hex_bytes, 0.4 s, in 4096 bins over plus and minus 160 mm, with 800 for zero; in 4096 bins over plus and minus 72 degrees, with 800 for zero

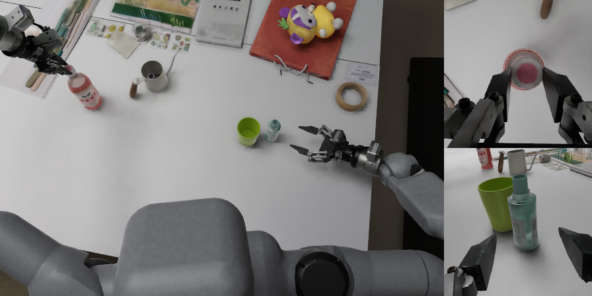R 222 1076 390, -86 29 43, 45 0 89, 65. L -451 937 550, 29 94 17, 49 1 -87, 30. Camera 1159, -1 95 31, 100 1 0

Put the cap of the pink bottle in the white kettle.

80080080080080080040B94C8FA6507D37FC860FFF
